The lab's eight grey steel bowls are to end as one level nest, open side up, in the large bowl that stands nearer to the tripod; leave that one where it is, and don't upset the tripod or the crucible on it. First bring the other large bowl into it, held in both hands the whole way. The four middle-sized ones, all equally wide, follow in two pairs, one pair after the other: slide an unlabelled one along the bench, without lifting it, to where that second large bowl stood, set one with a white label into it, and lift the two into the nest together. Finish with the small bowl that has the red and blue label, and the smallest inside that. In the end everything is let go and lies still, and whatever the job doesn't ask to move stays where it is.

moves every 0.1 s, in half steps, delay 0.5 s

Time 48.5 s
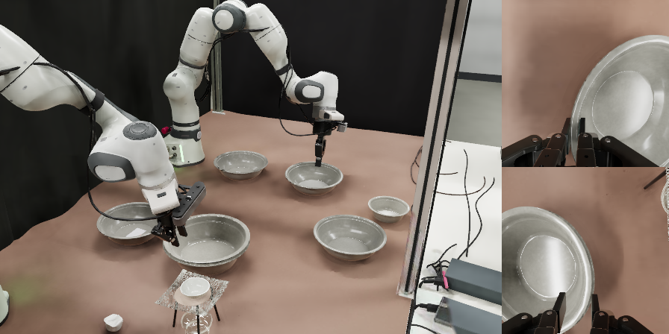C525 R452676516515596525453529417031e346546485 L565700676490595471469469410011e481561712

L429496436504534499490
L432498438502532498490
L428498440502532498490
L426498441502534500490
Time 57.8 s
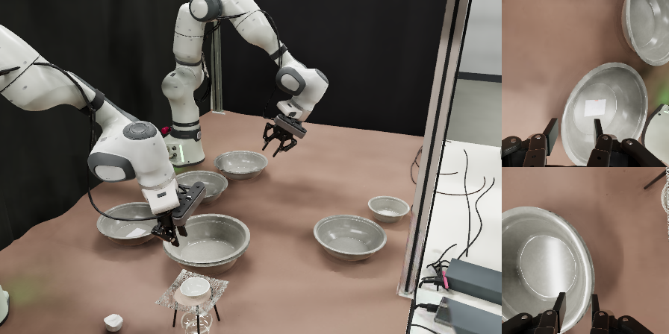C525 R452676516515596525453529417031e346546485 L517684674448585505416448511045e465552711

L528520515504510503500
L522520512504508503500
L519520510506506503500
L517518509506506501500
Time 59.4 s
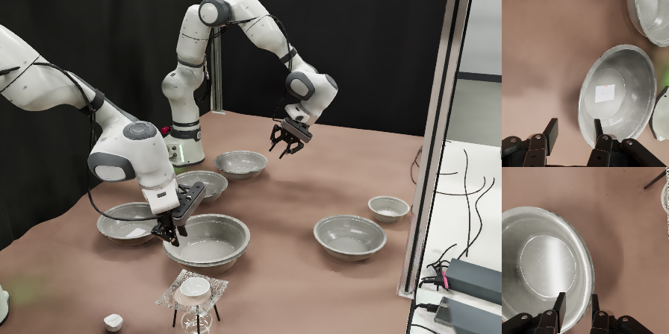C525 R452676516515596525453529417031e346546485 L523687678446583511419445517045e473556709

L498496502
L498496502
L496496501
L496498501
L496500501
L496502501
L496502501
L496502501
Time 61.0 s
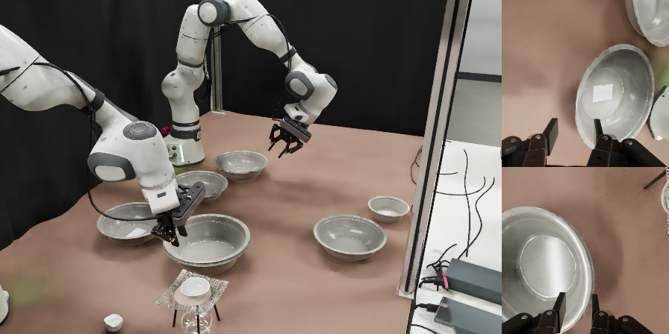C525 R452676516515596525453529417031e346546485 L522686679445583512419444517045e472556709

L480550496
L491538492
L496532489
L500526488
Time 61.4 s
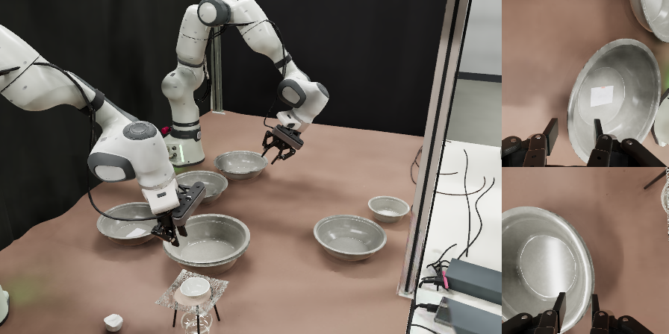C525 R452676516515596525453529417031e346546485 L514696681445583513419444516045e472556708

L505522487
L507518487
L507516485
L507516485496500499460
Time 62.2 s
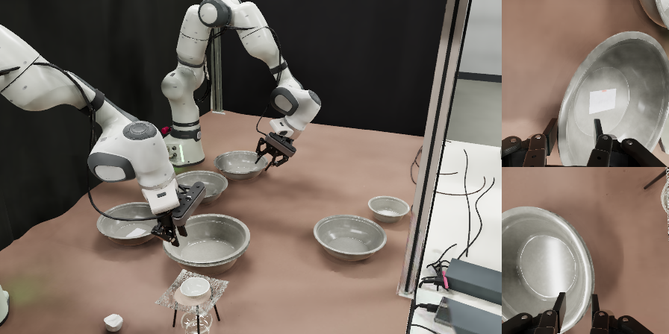C525 R452676516515596525453529417031e346546485 L510702683446583513419444516045e473556708

L503500494498500502487
L503498494498498502492
L503498496498498502492
L503498496498498502492
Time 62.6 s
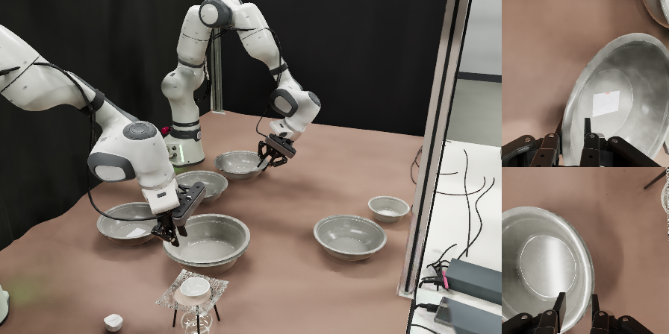C525 R452676516515596525453529417031e346546485 L510704682447584513418445517018e474557708

hold
hold
hold
hold
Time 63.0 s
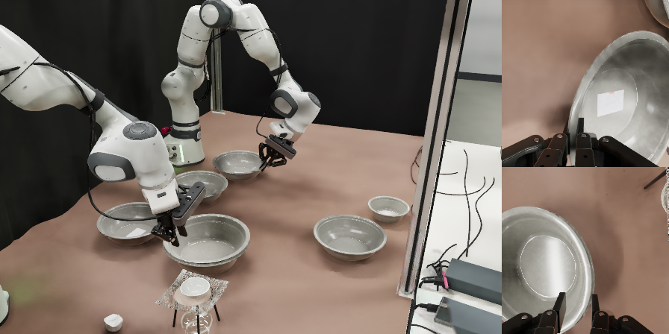C525 R452676516515596525453529417031e346546485 L510704681447584512418445517008e474557707

L500478502
L498458502
L498432502
L495408503
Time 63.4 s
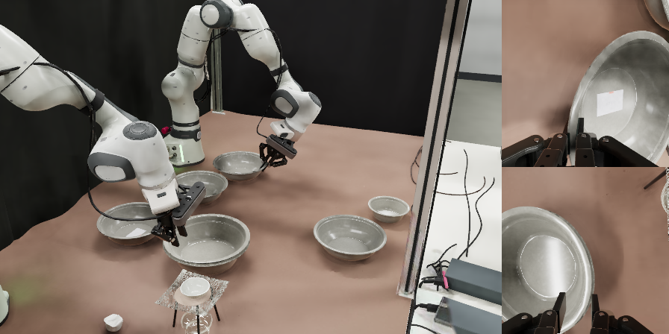C525 R452676516515596525453529417031e346546485 L511704681447584511418445517008e474557708

L493394505
L491388506
L489398506
L487408506
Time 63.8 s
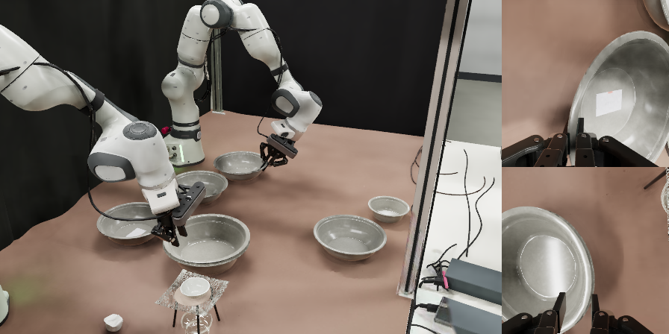C525 R452676516515596525453529417031e346546485 L511703681446584511418445517008e474557708

L487436506
L487460506
L487478506
L487486506
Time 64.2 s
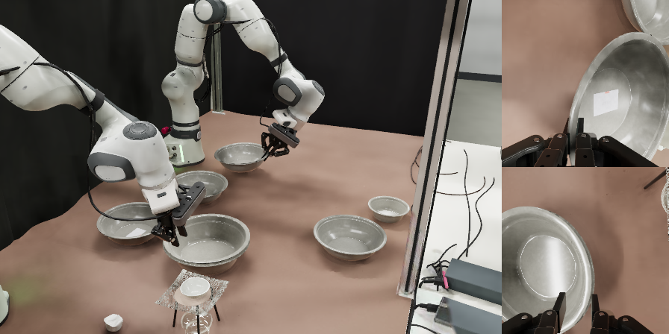C525 R452676516515596525453529417031e346546485 L512691680446583511418445517008e468553710

L489490506
L491492504
L493494505
L493496503
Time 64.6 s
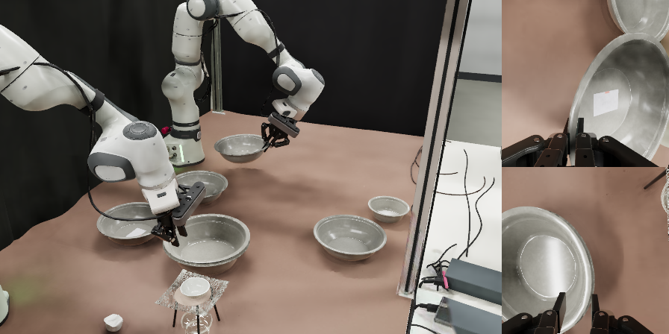C525 R452676516515596525453529417031e346546485 L512683680446584511418445518008e462550711

L496498501
hold
hold
hold
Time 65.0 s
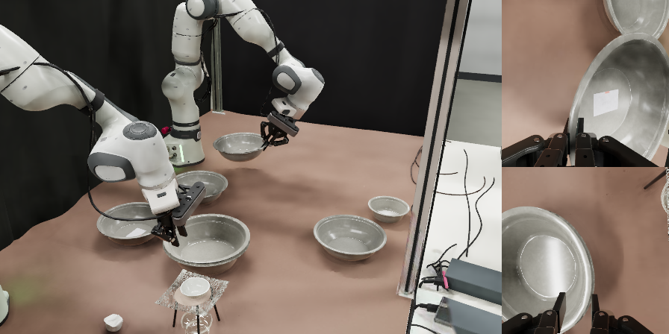C525 R452676516515596525453529417031e346546485 L511682681446583511419445517008e462550712

L502504498
L502502498
L502502498
L502502498
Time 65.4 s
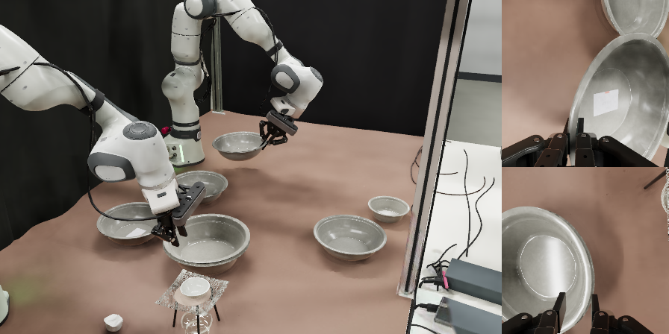C525 R452676516515596525453529417031e346546485 L510681681446583511418445517008e460550712

L502502498
L502502498
R492502521502504500514 L486504485500494500493
R486502542502508500514 L469504470500486500493
R477502567502514500510 L450506454500478498493
R474502585502518498500 L437506447500474498493
R470500596500520498500 L429504444501472496493
R467500598500520498500 L426502441501470494493
R466498593501520496500 L426502441501470494493
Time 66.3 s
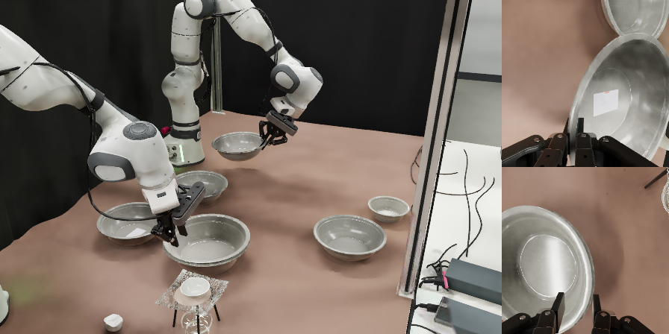C525 R451676517514596525453529417039e346546485 L509681680445583510418444516008e460549712

R467498589501522496500 L425502443501470494493
R469498588501522496500 L427502444501470494493
R469498588500522498500 L427502444501470494493
R469498590500520498500 L427502444501470494493
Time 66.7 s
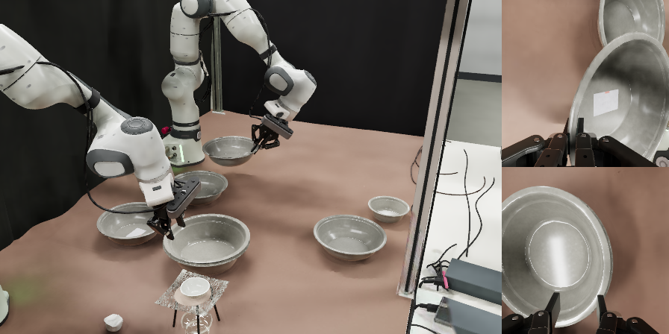C525 R448677529515596526448530420044e346546487 L501682672443582502418443504008e457548712

R471500590501520496500 L427500444501468494493
R472504592501520496500 L429504444501468494493
R472508594502522498500 L431508444501470492493
R474510597502522498500 L442528452501474492493
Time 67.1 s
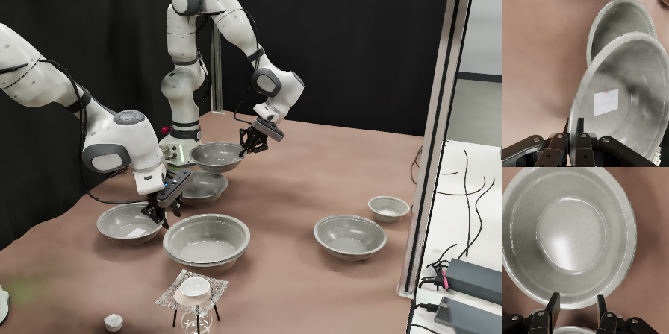C525 R443677543518595525441530425044e345546489 L489683662443582493418443491008e450547712

R475510599504522499500 L451548460501478494493
R478510604504520499500 L470556476501486494493
R480508608504520499500 L484558487501492496493
R481508610504520499500 L498548491
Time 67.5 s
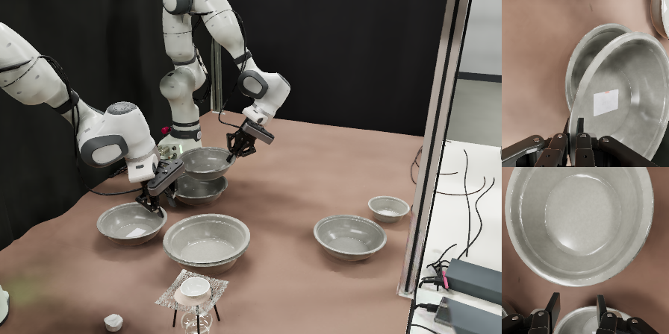C525 R437676555521595522436531430044e344546491 L478684653445582485421443477008e444545712

R481510612504520499500 L502542490
R481510612504520501500 L504528489
R482512608504522501500 L502518488
R482512605502522502500 L503510486
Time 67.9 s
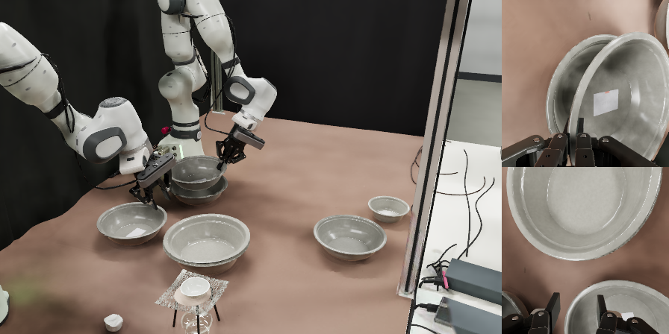C525 R432677567524595520430531436044e345547494 L471689648449583479423445469008e441545711

R485514603500522502500 L505506487
R485514603500522502500 L505504485496504497524
R484514605500522500500 L505504485496504497524
R484514605500522500500 L503504486496502499523
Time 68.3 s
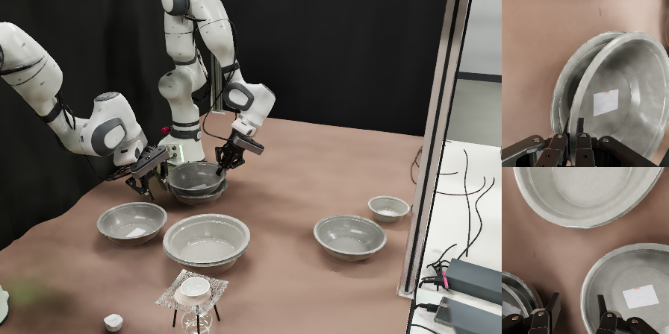C525 R427677582527594520426534442044e348549498 L470694648449584479424445466008e445546709

R484514605498522498500 L504504491498502500514
R484514605498522498500 L503504496498502500505
R486516605498520498500 L504506501
R488516597498520498500 L513490508
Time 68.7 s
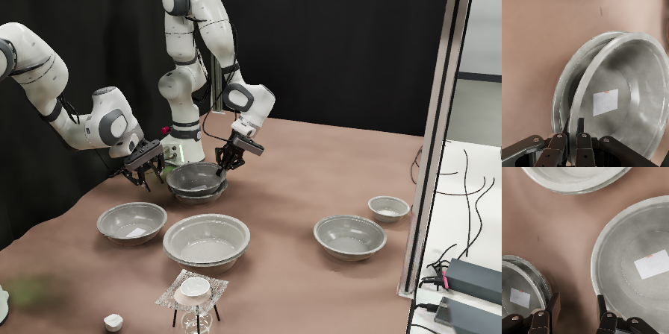C525 R422677596528594519421534449044e351551503 L470695648449584479423445466013e445546709

R494516588498518498500 L520476512
R502516564498514498500 L532462516503498496513
R509516540498510498500 L533454520505500493513
R514514523498508498500 L528450524508502491510
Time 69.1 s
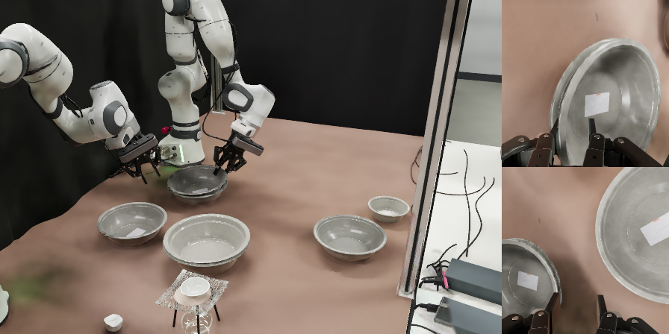C525 R417677609530594517417534456044e354554509 L470694646450584479423445468032e445546709

R514512513498506498500 L526452525511502486500
R512510512498506498500 L523458527513500484500
R508508512498504498500e489508524 L519464528513500484500
R506508511e487508524 L515472527515498485500
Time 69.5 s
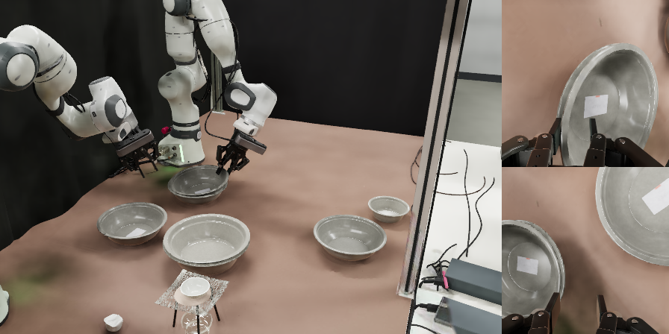C525 R413678620531594515414534461044e355557515 L474693646451584477422446468039e445546709

R500506510 L511478527513498484500
R495504507 L511480529513498484500
L513482529514498482500
L513486531514498482500
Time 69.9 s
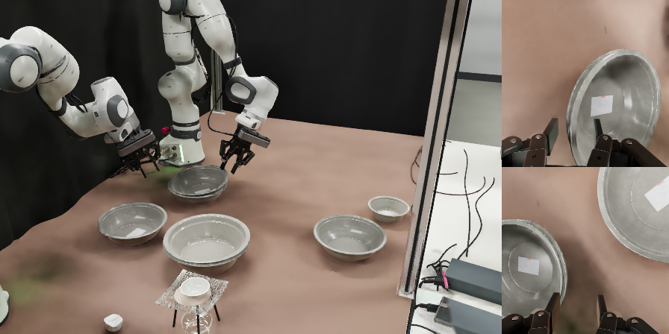C525 R415678621531594514414534463044e356558517 L478689646456587479419452468044e441545711

R503498496 L507490530513498486500
L503492529510498490500
L501494529510498492500
L501496527508498491500
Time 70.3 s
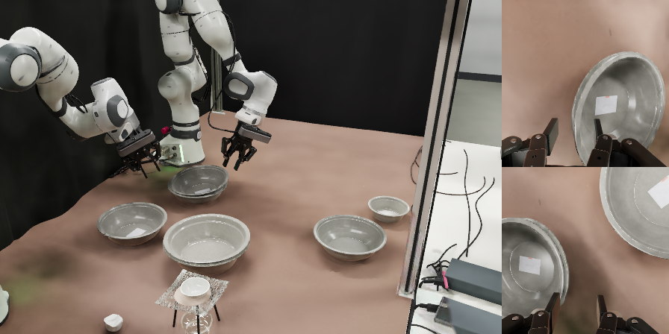C525 R415679623532594513414535463044e355559519 L481686646461590481416457467044e438545713

L501496527507498493500
L500494522507498495500
L501494518505500497500
L502496511
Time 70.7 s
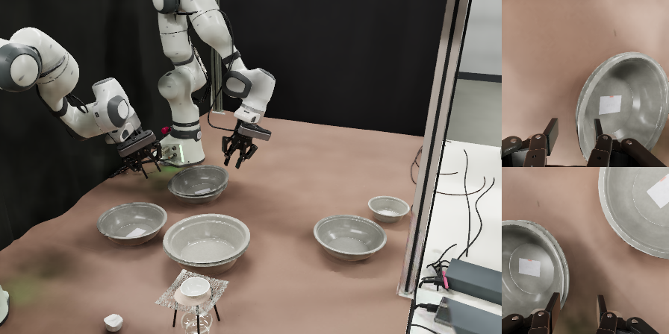C525 R416679622532594513413535465044e355559520 L482685646464592483415461466044e436544714

L499498504
hold
hold
hold
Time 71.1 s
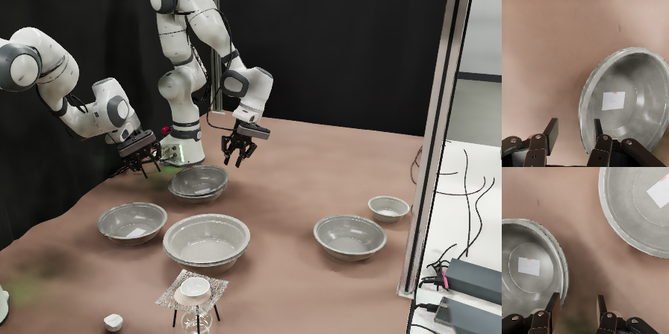C525 R415679622532594513413534464044e355559520 L482685649467593486414464464044e433544715

hold
R507506503 L497516506502500498500
R515512507500500502500 L497530514503500494500
R524520513 L498544520504500491500
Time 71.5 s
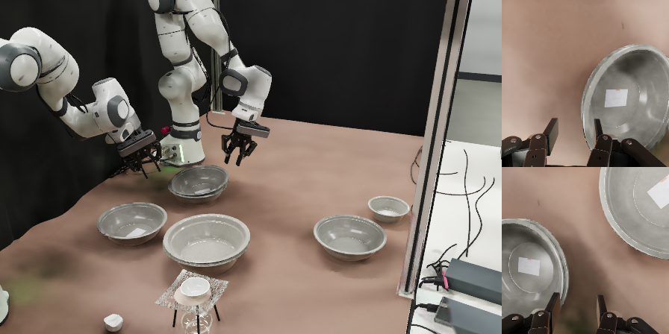C525 R415679622532594513414535463044e355559520 L482684650468594487413466464044e432544715

R529528518499500504500 L500554520505500487500
R536538523497500506500 L497554514504500489500
R542544526497500507500 L495550505501500492500
R544550527497502507500 L493546497
R544552525497502506500e533546543 L492542488
R540554524497502506500e531546542 L492532486
R536556523 L495522485
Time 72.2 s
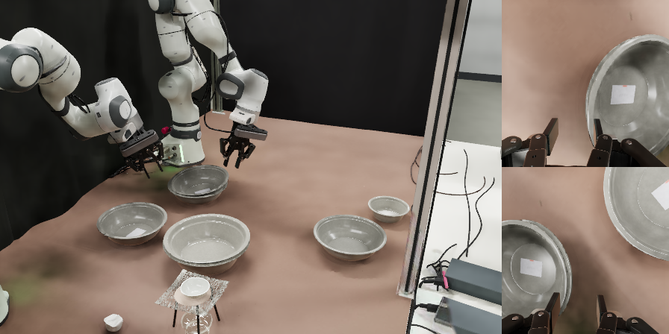C525 R418680623531594513413534463044e356560520 L481689653471595489412469463044e432544715

R528556524 L493504484
R522556523 L489490482
R518554522 L473490470
R517552519 L458490462
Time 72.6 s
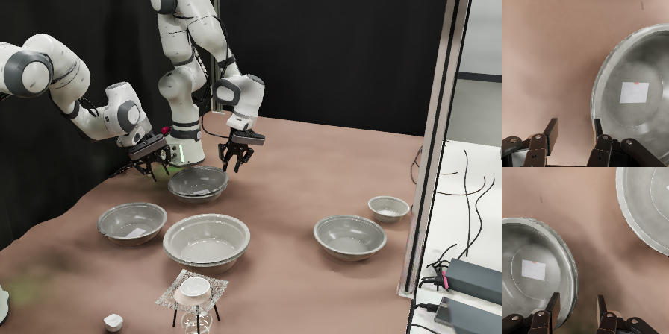C525 R424685625528595513412531464044e360565525 L480695655473596491411472463044e435545713

R515546519 L458508453
R515542517 L466524451496498501500
R514538515 L482536464496496501500
R514534515 L491544474495496503500
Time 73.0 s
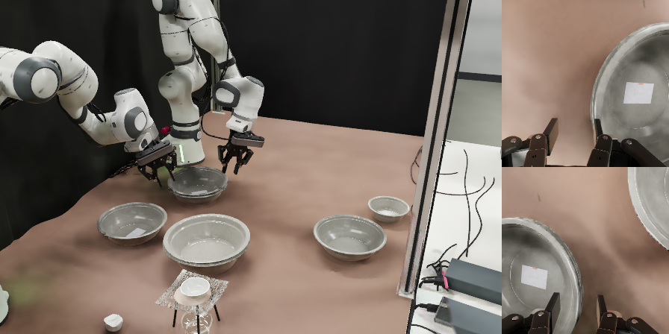C525 R426691626527595512412530464044e362568528 L480696654473596491411472463044e436545712

R512528512 L496536479495496503500
R510522512 L498526477
R508518510 L501514476
R506516509 L502508476494498499500
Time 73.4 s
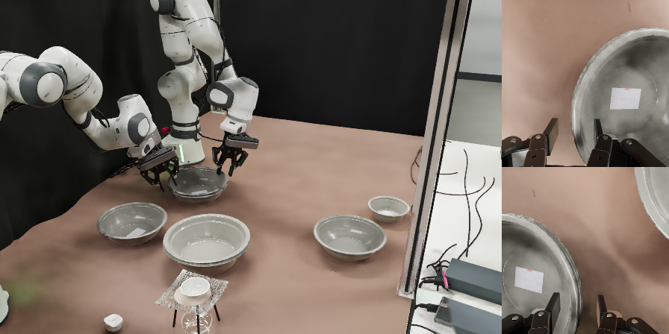C525 R428696627527596512412529464044e364572530 L475696650473596491411472464044e435545711

R505514507498498500460 L502506478494498499460
R505510505498498500460 L502506478494498499460
R504504503498500500460 L499506484496500499460
R502500500498500500470 L500504488496502499468
